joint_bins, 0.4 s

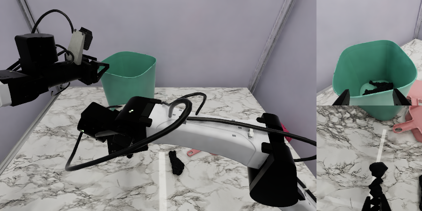R joints 74 138 136 -69 30 54, 238 86 143, 57 14 -81, 24 -97 0, 9. L joints -23 83 65 6 9 8, 431 194 316, 84 -50 -20, -53 -84 -13, 53. Camera -90 -1 568, 77 -1 -64, 0 -100 1

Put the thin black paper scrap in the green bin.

124 126 129 131 125 123 0 129 124 123 126 130 129 140
